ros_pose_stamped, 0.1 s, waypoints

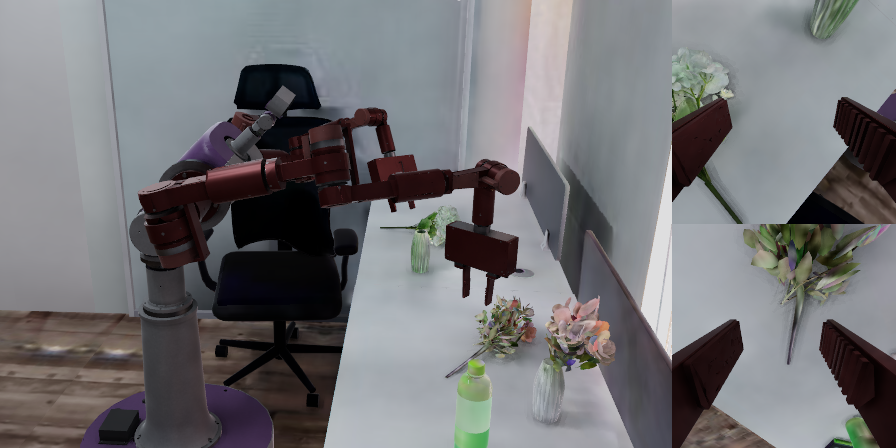R 810 -256 153, 0 0 -100, 79 -62 0, 51. L 646 419 137, 27 -40 -88, -75 -66 7, 70. Base. Camera 602 -1851 902, -7 94 -34, 100 7 0
right_pose: {position: {x: 0.8095, y: -0.2556, z: 0.1532}, orientation: {x: -0.899, y: -0.439, z: 0.000, w: 0.001}}
right_gripper: {position: 0.0509}
left_pose: {position: {x: 0.6457, y: 0.4192, z: 0.1365}, orientation: {x: 0.886, y: -0.391, z: 0.210, w: 0.133}}
left_gripper: {position: 0.0697}
base: {forward: 0.0000, left: 0.0000, turn_left: 0.000}

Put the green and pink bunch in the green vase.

right_pose: {position: {x: 0.8097, y: -0.2558, z: 0.1532}, orientation: {x: -0.897, y: -0.442, z: 0.000, w: -0.001}}
right_gripper: {position: 0.0505}
left_pose: {position: {x: 0.5595, y: 0.3251, z: 0.2433}, orientation: {x: 0.819, y: -0.512, z: 0.193, w: 0.174}}
left_gripper: {position: 0.0703}
